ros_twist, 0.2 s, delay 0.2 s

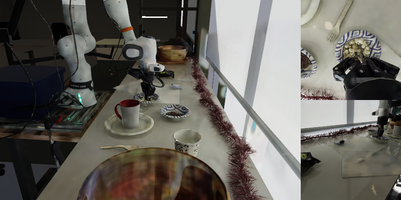R 374 14 22, 1 0 -100, -57 82 -1, 17. Camera 509 -1140 477, -10 92 -37, 99 10 0

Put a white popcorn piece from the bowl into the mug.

twist: {linear: {x: 0.001, y: -0.002, z: -0.002}, angular: {x: 0.00, y: 0.00, z: 0.00}}
gripper: {position: 0.018}
